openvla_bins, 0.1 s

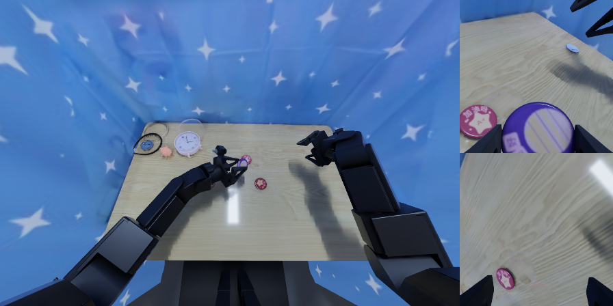R 288 -12 566, -31 5 95, 58 80 15, 64. L 40 45 550, 85 -25 46, 52 51 -69, 50. Base. Camera 613, 1 -50 -87

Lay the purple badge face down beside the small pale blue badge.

122 128 125 127 119 131 165 128 125 125 129 137 123 18 128 128 128
